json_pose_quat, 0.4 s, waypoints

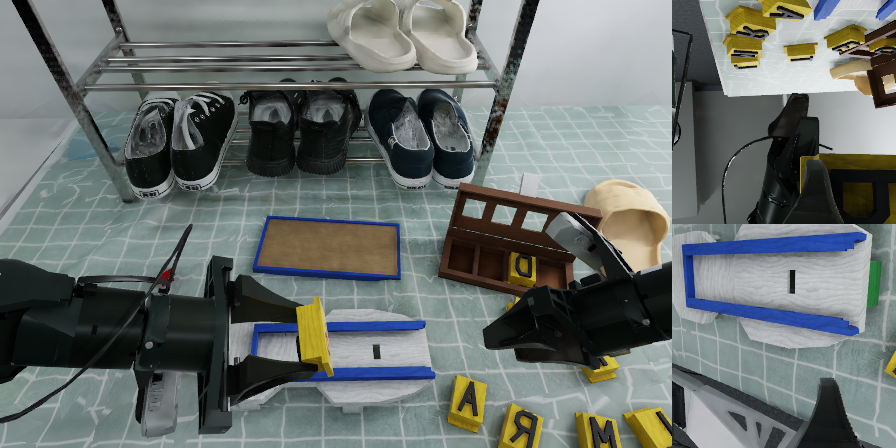R 207 -144 135, 13 62 -77, 3 -78 -63, 47. L 180 70 188, 16 -87 -46, 99 14 9, 47. Camera 2 35 527, 69 0 -72, -1 -100 0
{"right": {"position": [0.207, -0.144, 0.135], "rotation": [0.332, -0.941, 0.010, -0.068], "gripper": 0.047}, "left": {"position": [0.180, 0.070, 0.188], "rotation": [0.416, 0.578, 0.629, -0.310], "gripper": 0.047}}

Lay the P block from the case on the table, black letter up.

{"right": {"position": [0.216, -0.199, 0.111], "rotation": [0.233, -0.963, -0.018, -0.133], "gripper": 0.048}, "left": {"position": [0.186, 0.075, 0.182], "rotation": [0.434, 0.651, 0.567, -0.257], "gripper": 0.030}}
